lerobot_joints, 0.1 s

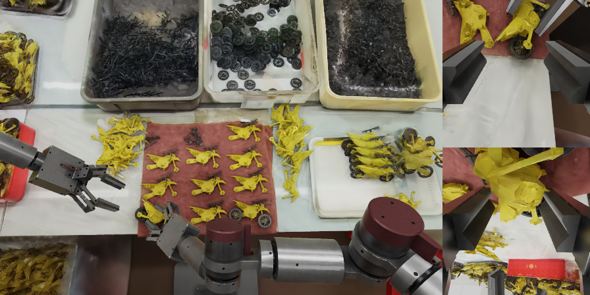R joints -31 105 16 -62 29 57 -148, 340 155 32, 37 54 -76, -87 49 -7, 40. L joints 19 48 -17 -68 -118 77 53, 385 241 95, -27 -58 -77, -95 4 30, 51. Camera 282 -30 820, 31 -1 -95, -2 -100 0
{"right_j1.pos": -30.9, "right_j2.pos": 104.9, "right_j3.pos": 15.5, "right_j4.pos": -62.0, "right_j5.pos": 28.8, "right_j6.pos": 56.6, "right_j7.pos": -147.6, "right_grip.pos": 48, "left_j1.pos": 18.9, "left_j2.pos": 48.2, "left_j3.pos": -17.4, "left_j4.pos": -67.8, "left_j5.pos": -118.2, "left_j6.pos": 77.3, "left_j7.pos": 53.1, "left_grip.pos": 62}

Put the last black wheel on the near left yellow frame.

{"right_j1.pos": -29.6, "right_j2.pos": 105.0, "right_j3.pos": 13.7, "right_j4.pos": -61.0, "right_j5.pos": 30.5, "right_j6.pos": 55.6, "right_j7.pos": -146.7, "right_grip.pos": 35, "left_j1.pos": 18.9, "left_j2.pos": 48.2, "left_j3.pos": -17.4, "left_j4.pos": -67.8, "left_j5.pos": -118.2, "left_j6.pos": 77.3, "left_j7.pos": 53.1, "left_grip.pos": 63}
